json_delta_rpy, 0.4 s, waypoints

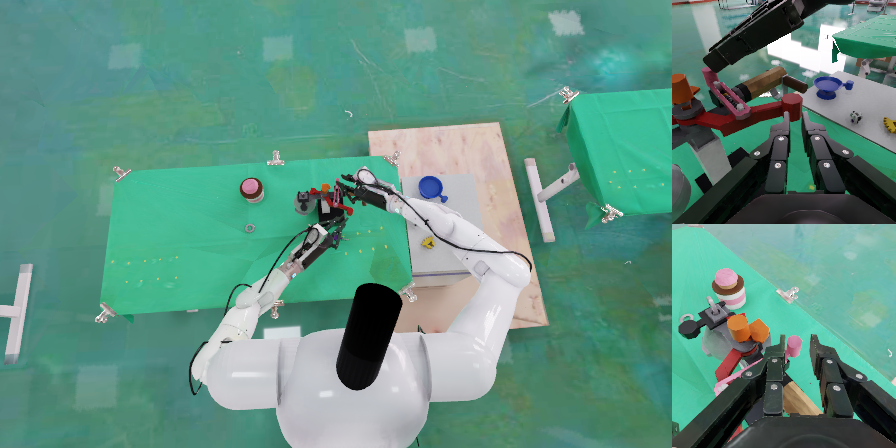R 580 -10 253, 56 65 -51, 76 -65 1, 24. L 452 -13 216, 69 -69 -23, -70 -71 0, 12. Camera 55 30 1415, 30 -1 -95, -3 -100 0

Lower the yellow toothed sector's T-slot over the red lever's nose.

{"right": {"position": {"x": -0.9, "y": -2.5, "z": -0.9}, "rotation": {"roll": 0.4, "pitch": -0.1, "yaw": -0.2}, "grip": 0.28}, "left": {"position": {"x": 0.2, "y": 1.8, "z": -1.7}, "rotation": {"roll": -0.1, "pitch": 0.2, "yaw": 0.2}, "grip": 0.12}}
